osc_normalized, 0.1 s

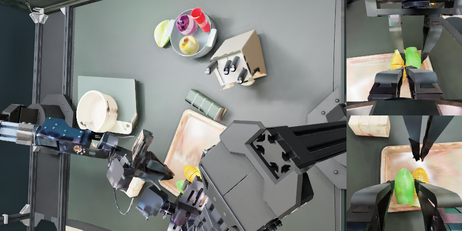R -148 -88 54, 30 59 -75, 89 -45 1, 31. L -112 -63 88, -36 -60 -72, -87 50 2, 0. Camera 0 -500 746, 4 55 -84, 4 -84 -55

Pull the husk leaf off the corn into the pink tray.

[0.064, -0.060, 0.019, 0.004, 0.001, -0.013, 0.10, 0.005, 0.006, 0.006, 0.009, -0.006, -0.005, 1.00]
